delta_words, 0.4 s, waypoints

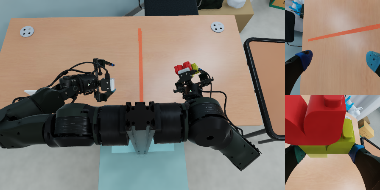R 216 720 384, 14 37 92, 83 -55 10, 64. L -123 680 343, 62 62 48, 0 62 -78, 91. Camera 912, 0 93 37, 100 0 0

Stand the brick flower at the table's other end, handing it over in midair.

R right 98 down 19 near 33 tipaway 6 cw 24 tipleft 10 close 40 L right 0
